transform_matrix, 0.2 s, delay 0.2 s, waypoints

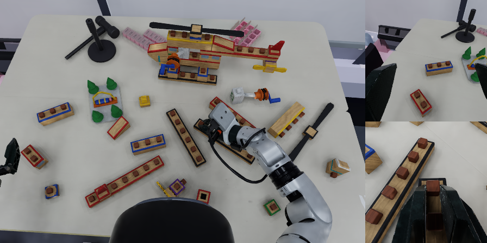R 352 -60 48, 48 71 -52, 81 -58 -5, 13. L 217 376 227, 94 23 -26, 24 -97 0, 82. Camera 63 -5 700, 42 1 -91, 1 -100 0
right matrix: 0.338 0.812 0.476 0.352 0.403 -0.582 0.706 -0.060 0.850 -0.047 -0.524 0.048; gripper: 0.013
left matrix: 0.250 0.236 0.939 0.217 0.063 -0.972 0.227 0.376 0.966 0.002 -0.258 0.227; gripper: 0.082

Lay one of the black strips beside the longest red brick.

right matrix: 0.241 0.889 0.390 0.343 0.415 -0.458 0.786 -0.064 0.877 -0.027 -0.479 0.050; gripper: 0.000
left matrix: 0.257 0.227 0.939 0.217 0.059 -0.974 0.219 0.376 0.965 -0.001 -0.264 0.227
